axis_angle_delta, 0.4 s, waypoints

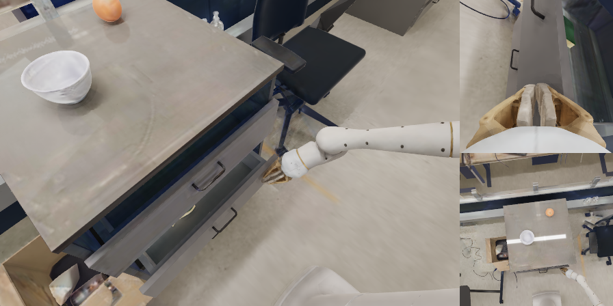R 430 -197 -401, 40 68 -61, 83 2 56, 0. Camera 246 174 402, 38 -38 -84, -71 -70 0

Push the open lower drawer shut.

position: 5.9 0.4 0.2; rotation: -0.10 -0.99 0.01 1.2
